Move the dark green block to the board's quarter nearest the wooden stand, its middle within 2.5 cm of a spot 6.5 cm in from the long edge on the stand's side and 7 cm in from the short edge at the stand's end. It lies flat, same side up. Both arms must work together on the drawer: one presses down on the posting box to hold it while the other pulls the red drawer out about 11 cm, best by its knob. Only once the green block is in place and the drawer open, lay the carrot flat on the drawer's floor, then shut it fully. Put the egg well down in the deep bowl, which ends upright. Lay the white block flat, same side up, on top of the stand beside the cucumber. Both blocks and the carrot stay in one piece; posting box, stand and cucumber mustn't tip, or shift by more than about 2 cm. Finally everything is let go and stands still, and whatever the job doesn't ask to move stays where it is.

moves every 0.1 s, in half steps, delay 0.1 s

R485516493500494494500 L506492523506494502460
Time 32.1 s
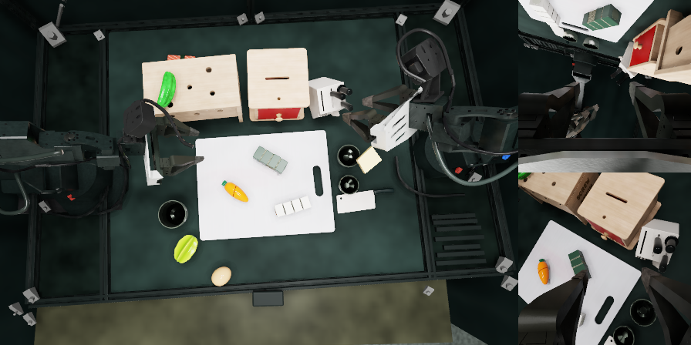C582 R543624298439568541574530560055 L468643284589544512476523595055

R469534487501490488500 L510486545512486505460
R453548480499486484500 L517476566517480507460
R450554478499486482500 L522468574519478508478
R446550476499484482500 L520466578519478512493
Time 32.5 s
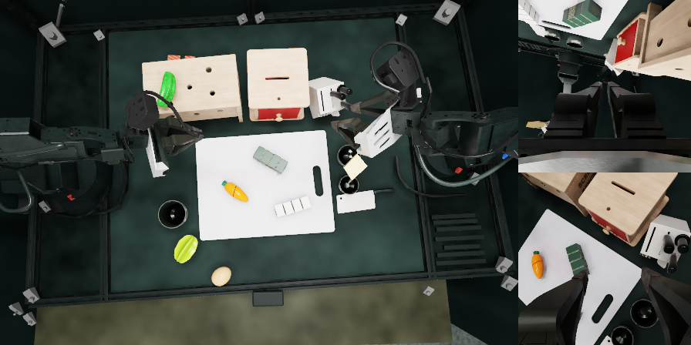C582 R538630296442573538572524565055 L469642292586547522468515593003

R444546475499484484500 L517466582519478514500
R444542475497484486500 L511470581515476515500
R444542475497484486500 L509472583513476517500
R444540477497486486500 L503474583512478523500
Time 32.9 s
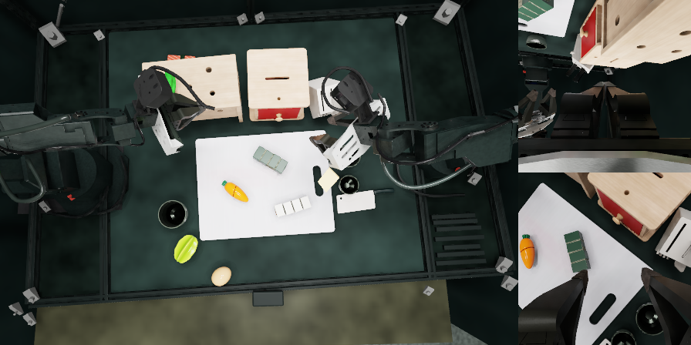C582 R529640292448579532568515572055 L471639305576552538455500589000

R444542475499486486500 L501474582512480525500
R444542475499486486500 L495478582508482531500
R444542475499484486500 L494482580503484534500
R444540477497486486500 L490486571497488536500
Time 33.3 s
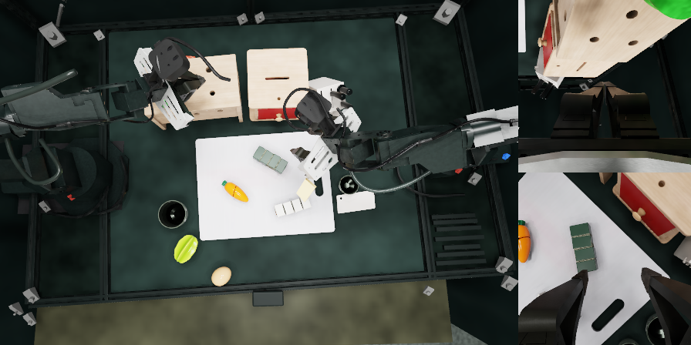C582 R520650288455585528562507578055 L469637319560563550447485583000

R444540477497486486500 L491488563493494538500
R446542478497486488500 L494490552487502535500
R446540476497486488500 L497488542481506533500
R457544486498492494500 L499486532478512528500
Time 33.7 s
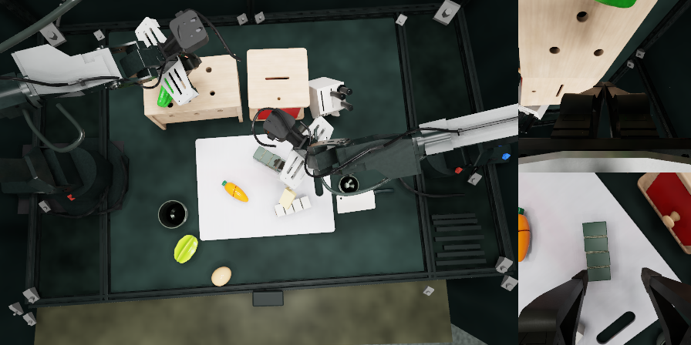C582 R512660285462589524554501584055 L467638329541579546452476584000

R466544495 L504484524476518524500
R480526498 L509478519477524516500
R488504501 L511476513475526512500
R494492500 L515472509475530506500
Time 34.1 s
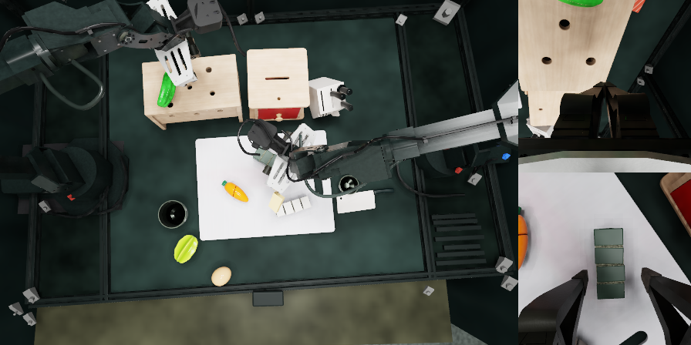C582 R507668284464591523552499586055 L466638333531591529467482593000

R496490502 L518468505476532502500
R496488500 L520464504476534496500
R496488500 L520462502479534492500
R498490500 L520458504481534488500
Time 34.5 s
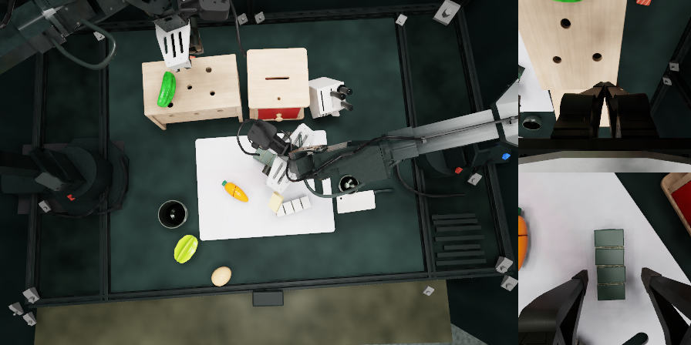C582 R507668284464591523552499586055 L469636334531595507489496599000

R496490500 L520454502481536486500
R498490500 L518454503485534485500
R498492500 L514458503489530485500
R498490500 L514458503493524483500
